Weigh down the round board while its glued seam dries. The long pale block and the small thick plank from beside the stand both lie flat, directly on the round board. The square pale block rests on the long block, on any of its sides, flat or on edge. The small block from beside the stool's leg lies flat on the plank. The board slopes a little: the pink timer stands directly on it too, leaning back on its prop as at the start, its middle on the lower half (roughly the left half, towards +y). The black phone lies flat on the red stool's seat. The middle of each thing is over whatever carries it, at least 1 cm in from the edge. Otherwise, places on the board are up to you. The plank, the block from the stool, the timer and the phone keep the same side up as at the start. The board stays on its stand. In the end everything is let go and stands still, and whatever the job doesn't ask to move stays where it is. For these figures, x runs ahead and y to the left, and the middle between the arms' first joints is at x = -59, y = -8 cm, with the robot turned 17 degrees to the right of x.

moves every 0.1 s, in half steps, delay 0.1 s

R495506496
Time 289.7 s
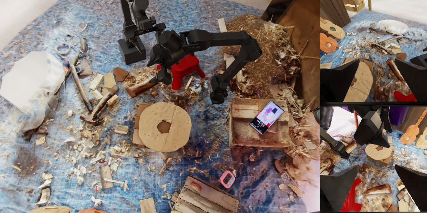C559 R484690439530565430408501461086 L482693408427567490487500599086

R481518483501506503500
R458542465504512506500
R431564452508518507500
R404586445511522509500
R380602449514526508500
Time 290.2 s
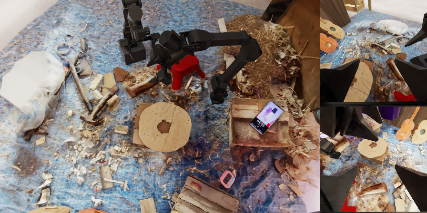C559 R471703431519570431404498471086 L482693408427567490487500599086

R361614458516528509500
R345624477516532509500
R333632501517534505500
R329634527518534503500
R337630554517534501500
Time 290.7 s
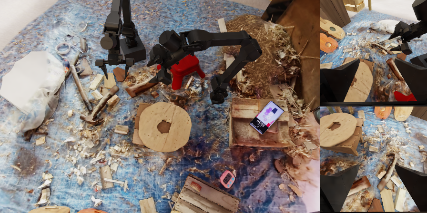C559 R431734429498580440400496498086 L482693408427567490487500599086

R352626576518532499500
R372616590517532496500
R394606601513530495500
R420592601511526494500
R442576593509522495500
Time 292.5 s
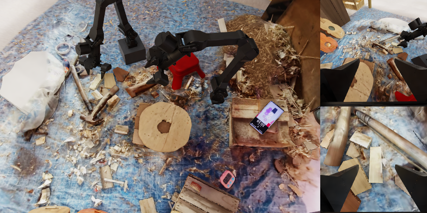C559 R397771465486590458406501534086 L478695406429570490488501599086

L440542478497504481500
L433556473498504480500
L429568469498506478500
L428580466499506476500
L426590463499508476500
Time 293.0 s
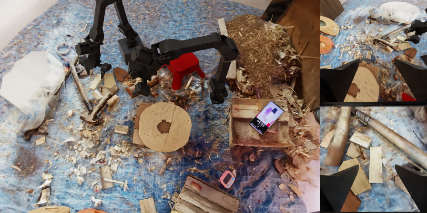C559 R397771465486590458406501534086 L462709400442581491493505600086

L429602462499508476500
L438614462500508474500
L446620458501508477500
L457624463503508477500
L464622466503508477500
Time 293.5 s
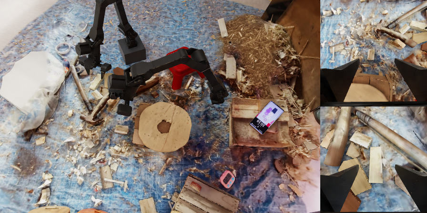C559 R397771465486590458406501534086 L447738390461592495501506600086

L474614468504506480500
L483608473503506482500
L489596478503506486500
L494578482503504488500
L498558488503504493500
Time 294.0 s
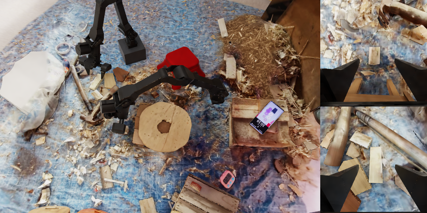C559 R397771465486590458406501534086 L443765384476597500508502600086

L499532493502502496500
L499512497
hold
hold
hold
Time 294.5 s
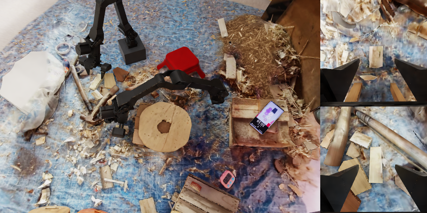C559 R397771465486590458406501534086 L443771383479598502509500600086

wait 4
L498512499500500500476
L497520497500500500476
L498528499500500500489
L497530501500500500509
L498530499
L497530501
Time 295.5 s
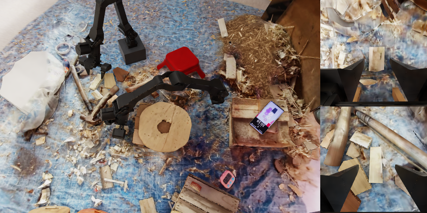C559 R397771465486590458406501534086 L442776383479598502509500600061

L498528499
L500526500
L499520502
L499516502
L500508500500498500460
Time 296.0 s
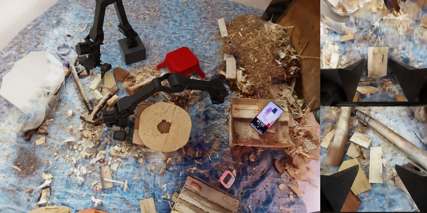C559 R397771465486590458406501534086 L442783383479598502509500600061

L500504500500498500460
L501504503501500498460
L502504501501500498460
L499500502500502500460
L500502500500500500460
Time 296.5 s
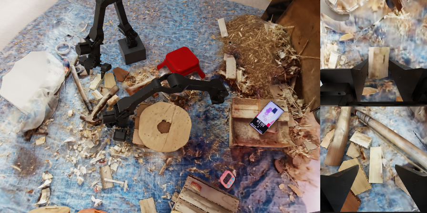C559 R397771465486590458406501534086 L442783382479598501508500600040

L500492500
L499482502
L500476500
L499470497
L500472500
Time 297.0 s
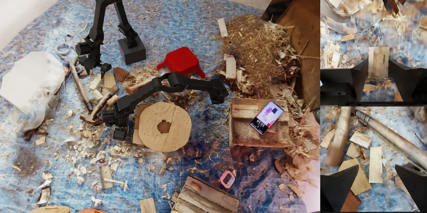C559 R397771465486590458406501534086 L442780383479598501508500600040

L500472500
L500472500
L501472498
L498472499
L499472497
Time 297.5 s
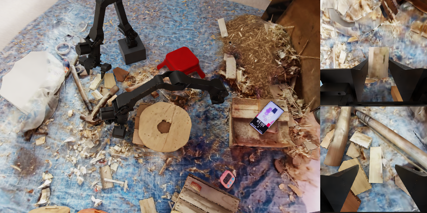C559 R397771465486590458406501534086 L442774383479598501508500600040

L498482499
L500494500
hold
hold
hold
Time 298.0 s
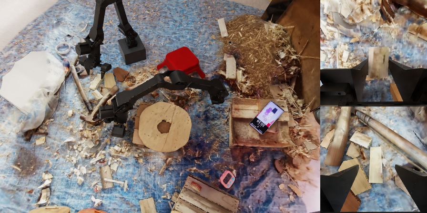C559 R397771465486590458406501534086 L442771383479598501508500600040

hold
L502480501
L510436502
L522386505
L533360509
L539370511
L531414508
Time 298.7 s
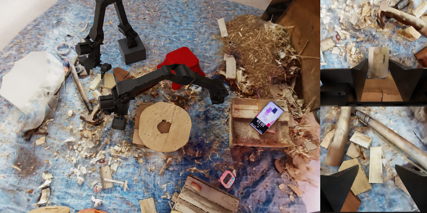C559 R397771465486590458406501534086 L447749384479598501508500600040

L514462503
L504492500
hold
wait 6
L504500495500496500490
L519494480502486501490
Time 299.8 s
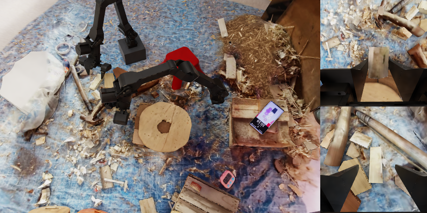C559 R397771465486590458406501534086 L450741385479598501508500600040

L544490462504474502490
L563486446505460504490
L578488441507452505490
L587492445507450505490
L590496455507452505490
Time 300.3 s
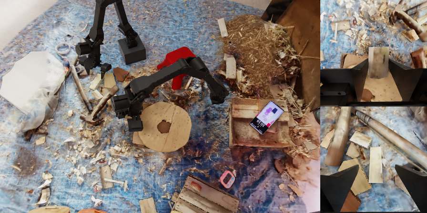C559 R397771465486590458406501534086 L466738372477597497474496597040

L583500465506456507490
L569504474505464504490
L542502487503478503490
L517500496501492503490
hold
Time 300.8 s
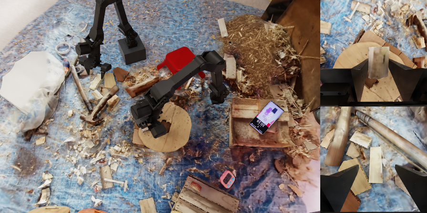C559 R397771465486590458406501534086 L480738366474596494450492587040

hold
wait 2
L497508501
L495518502
L496522500
L497526501
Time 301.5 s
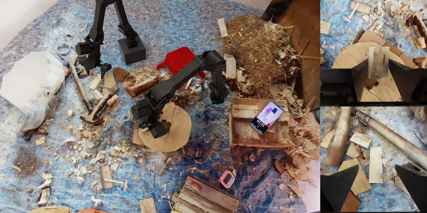C559 R397771465486590458406501534086 L479739367474596494451492587040

L498524499
L500522500
L501518498
L500512500
L500506500501500498522
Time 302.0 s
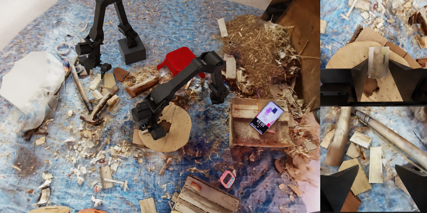C559 R397771465486590458406501534086 L479744367474596494451492587040

L500502500500500500522
L500502500502500501522
hold
hold
hold
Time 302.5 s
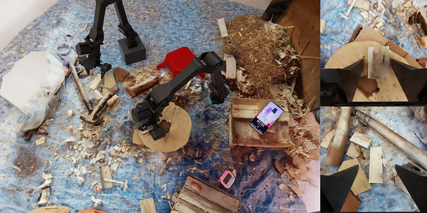C559 R397771465486590458406501534086 L479745367474596495451492587062

hold
L501492498
L500484500
L502478501
L500474500
L499474502500502500487
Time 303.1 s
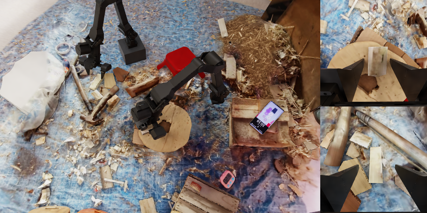C559 R397771465486590458406501534086 L479742367474596495451492587062

L499476502500502500487
L502476501
L502474501
L502484501
L499492502
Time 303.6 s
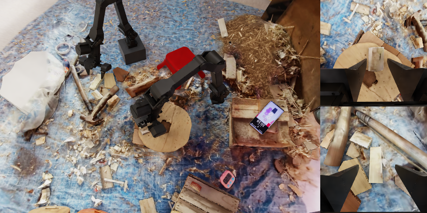C559 R397771465486590458406501534086 L479736367474596495451492587050

hold
hold
L493498517499508497500
L479486563496532488500
L467472618494560478500
L469462656490580472500
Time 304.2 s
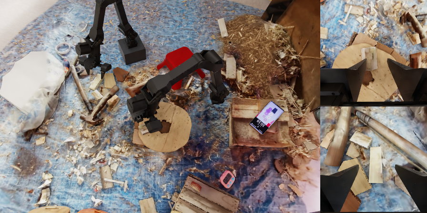C559 R397771465486590458406501534086 L475733379480598497470496595050

L483458662489584474500
L499462640490572477500
L507474587493548484500
L505490535497520492500
L502500505
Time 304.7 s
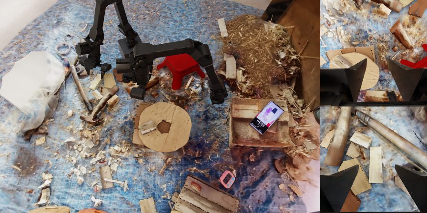C559 R397771465486590458406501534086 L474725407496600498521503598050

hold
hold
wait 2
L498522516499510497500
L493578560496534490500
L499642612491562481500
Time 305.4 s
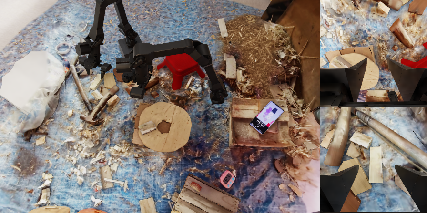C559 R397771465486590458406501534086 L473731411498600497530504595050

L525688644486582475500
L558692643486586475500
L575660613488576478500
L559602567491552485500
L527540524496522494500
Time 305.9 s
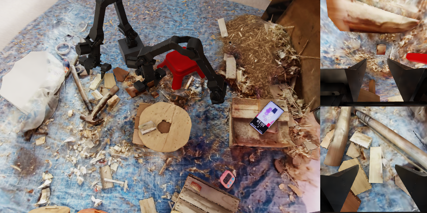C559 R397771465486590458406501534086 L485769440511598485580501561050

L504508502
L498500499
hold
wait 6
L500510500507498505500
L500522500513494510500
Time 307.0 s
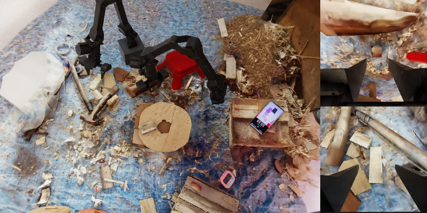C559 R397771465486590458406501534086 L487773441511598483583500556050

L502530501517494511500
L499528502517494511500
L499528502515494511500
L501528503515494511500
L502528501508496506500
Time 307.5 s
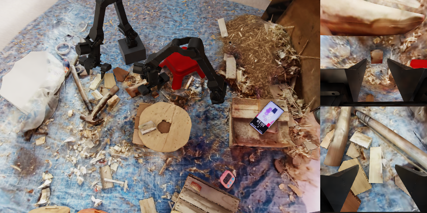C559 R397771465486590458406501534086 L487779441503600497579500561050

L502526501
L500520500
L504516500
L500508500499500502460
L502504501500500500460
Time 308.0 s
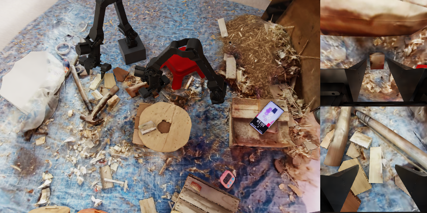C559 R397771465486590458406501534086 L487784442501600500579500562042

L503502499500500500466
L503500499500500500472
L503500499500500500472
L502500501500500500472
L502492501
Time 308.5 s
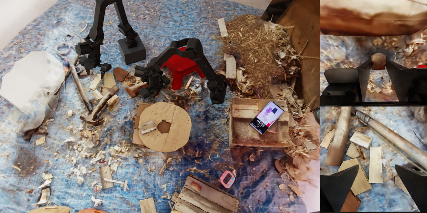C559 R397771465486590458406501534086 L487784441500600499579500562029

L500482500
L500476500
L498472499
L498472499
L497472501
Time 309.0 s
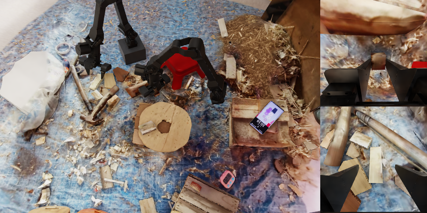C559 R397771465486590458406501534086 L488780441501600499579500562029

L499472502
L500472500
L498472499
L497472501
L497482501
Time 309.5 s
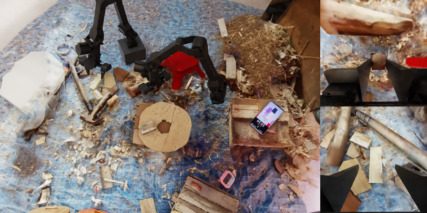C559 R397771465486590458406501534086 L488773441501600499579500562029

L497492501
hold
hold
L494492493500496500490
L477472478502484501490
L455442451505466504490
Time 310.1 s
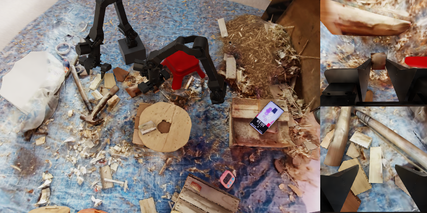C559 R397771465486590458406501534086 L486771441501600499577500564029

L442414424506450507490
L442390398505440509490
L452372379505432509490
L471360365507428509490
L496356362508428507490
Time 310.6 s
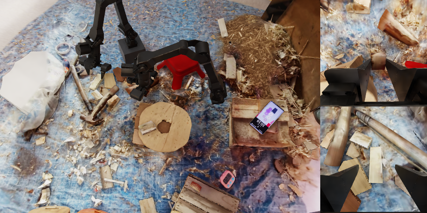C559 R397771465486590458406501534086 L474746417494600502538500592029

L517362369508430507490
L534372384505436509490
L542394407503446508490
L541420432504458506490
L527452461503474503490
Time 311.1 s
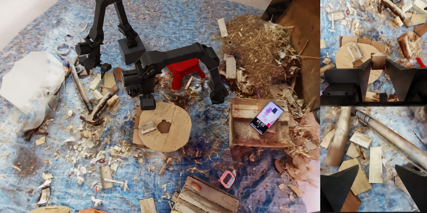C559 R397771465486590458406501534086 L480714387486599501481496598029

L512480487502490501490
L503496499
hold
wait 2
L489542463504484495490
L485624394512452487490
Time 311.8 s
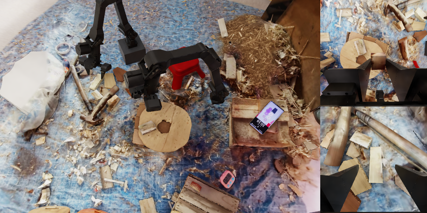C559 R397771465486590458406501534086 L481712384486599502475495597029

L494654377513444484490
L504592428508468490490
L500518485503494499490
L498494504
hold
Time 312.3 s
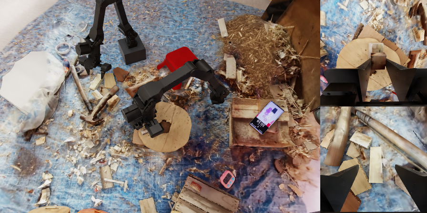C559 R397771465486590458406501534086 L480733368493600505450492586029

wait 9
L500508500
L498516499
L498524499
L498526499
L498524499
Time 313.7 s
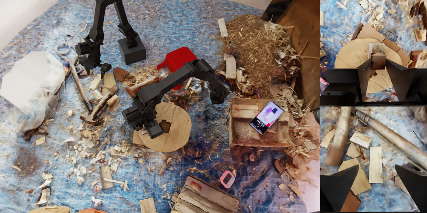C559 R397771465486590458406501534086 L480736367493600505450492586029

L500522500
L500516500
L500510500
L500506500499500502522
L500502500498500499522
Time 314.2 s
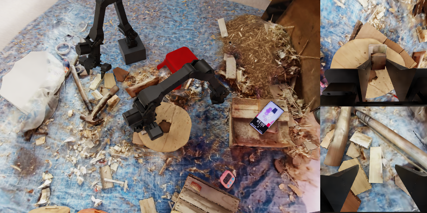C559 R397771465486590458406501534086 L480740367492600505450492586029

L500502500500500500521
hold
hold
hold
hold
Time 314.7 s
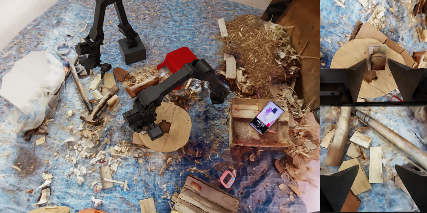C559 R397771465486590458406501534086 L480740367492600505450492586050

L500490500
L502482501
L505474504
L508474506
L510476506500500500526
L512476507500500500526
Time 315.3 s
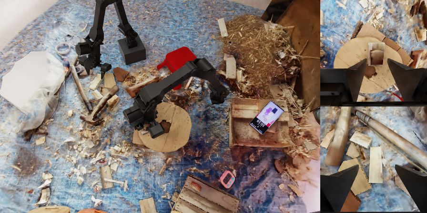C559 R397771465486590458406501534086 L481735368492600505450492586057

L512476507500500500513
L512476507
L512476507
L512476507
L512476507
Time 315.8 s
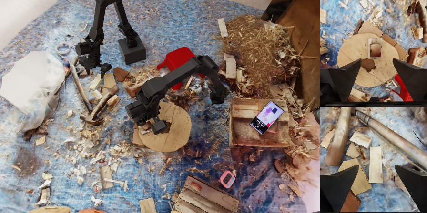C559 R397771465486590458406501534086 L484729370492600505450492586077

L512476507
L510474506
L512474507
L512476507
L512476507
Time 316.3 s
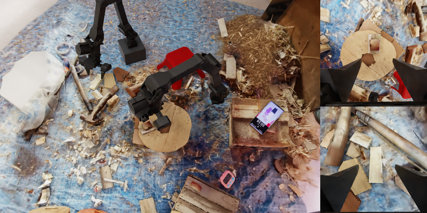C559 R397771465486590458406501534086 L487723372492600505450492586077

L512476507
L510476506
L513476505
L512476507
L507484503
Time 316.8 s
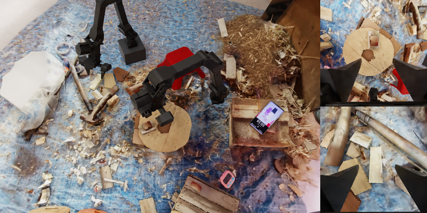C559 R397771465486590458406501534086 L490716373492600505450492586077

L502496501
hold
hold
hold
hold
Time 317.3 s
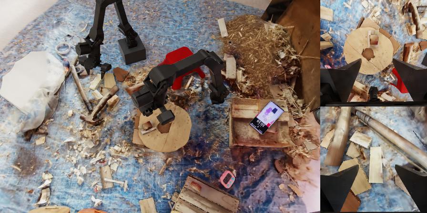C559 R397771465486590458406501534086 L490716373492600505450492586077

hold
L504504491501498498500
L510516465498494499500
L524532430497488501500
L544548397497484503500
L565562373495478502500
L592574360495476502500
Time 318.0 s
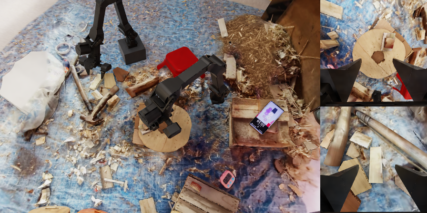C559 R397771465486590458406501534086 L497723358490600502443493582077

L619582358495474502500
L644584365493472501500
L665586382494470500500
L678586402492470499500
L684584426493472497500
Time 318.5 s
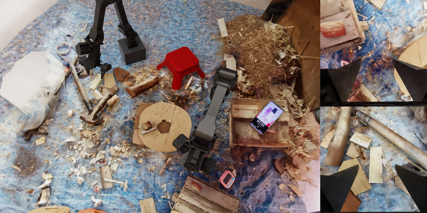C559 R397771465486590458406501534086 L532744325489599495424495565077

L676576451494474498500
L660566475494476498500
L633556492496480498500
L600540500496486498500
L559524503498492499500
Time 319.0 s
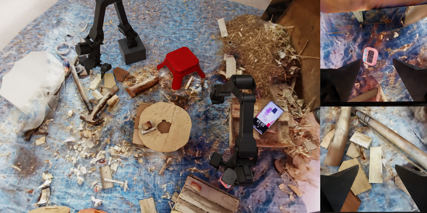C559 R397771465486590458406501534086 L571761317493599488412500548077

L519510501
hold
hold
hold
hold
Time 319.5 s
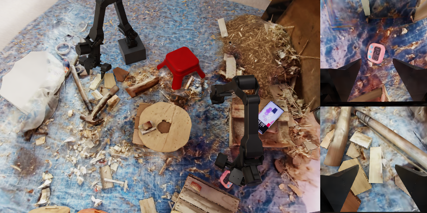C559 R397771465486590458406501534086 L576763317494599488411500546077

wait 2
L501508498500504500500
L501518498501510498500
L498526499501512498500
L498526499500512500500
L498526499500512500500
L497526497500514500500
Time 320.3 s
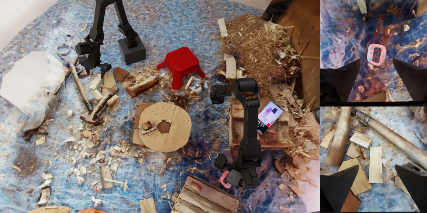C559 R397771465486590458406501534086 L576768317493599488415500553077

L499528497500514500500
L498528499500512500500
L498526499500512500500
L497526501500512500500
L498528499500510500500
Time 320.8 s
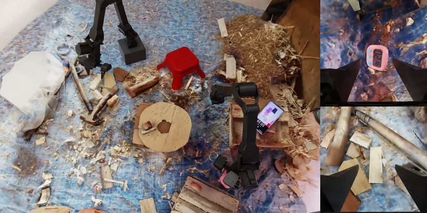C559 R397771465486590458406501534086 L575774316492599489421500562077

L498526499500508500500
L499528502
L499526502
L500524500
L500524500
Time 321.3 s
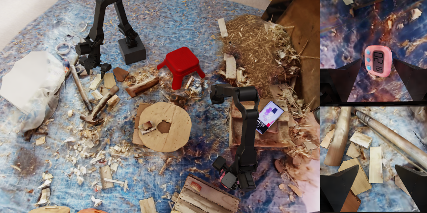C559 R397771465486590458406501534086 L575781316491599489424500565077

L500520500
L499514502
L499506502500500500460
L498502499500500500460
L500502500500500500460
